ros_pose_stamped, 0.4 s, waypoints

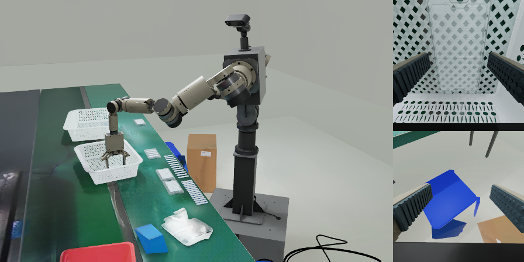R 581 -436 14, 76 -2 -65, -3 -100 -1, 76. L 580 540 25, 2 1 -100, -74 -67 -2, 74. Base. Head 50 48. Camera -254 2048 832, 25 -90 -34, -96 -27 0
right_pose: {position: {x: 0.5808, y: -0.4364, z: 0.0135}, orientation: {x: 0.909, y: -0.018, z: 0.416, w: 0.000}}
right_gripper: {position: 0.0756}
left_pose: {position: {x: 0.5802, y: 0.5400, z: 0.0250}, orientation: {x: -0.913, y: 0.407, z: -0.008, w: 0.007}}
left_gripper: {position: 0.0739}
base: {forward: 0.0000, left: 0.0000, turn_left: 0.000}
head: {pan: 0.877, tilt: 0.839}

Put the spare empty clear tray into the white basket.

right_pose: {position: {x: 0.5807, y: -0.4364, z: 0.0135}, orientation: {x: 0.909, y: -0.018, z: 0.416, w: 0.001}}
left_pose: {position: {x: 0.5730, y: 0.5370, z: 0.0933}, orientation: {x: -0.913, y: 0.409, z: -0.006, w: 0.006}}
left_gripper: {position: 0.0756}
base: {forward: 0.0000, left: 0.0000, turn_left: -0.001}
